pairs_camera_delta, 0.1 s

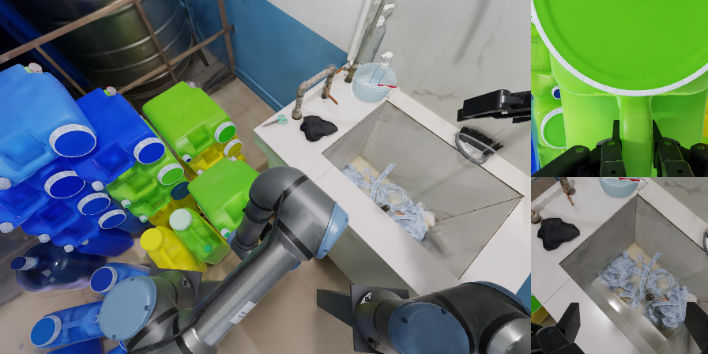R 396 -108 414, 7 -5 100, 100 5 -7, 88. L -83 155 1008, -59 -44 68, 31 65 69, 23. Camera 753, -4 -41 -91

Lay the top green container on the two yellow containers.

L: position x=+3 y=+10 z=+12 rotation rx=+1.0 ry=-1.3 rz=+0.5 grip=-23
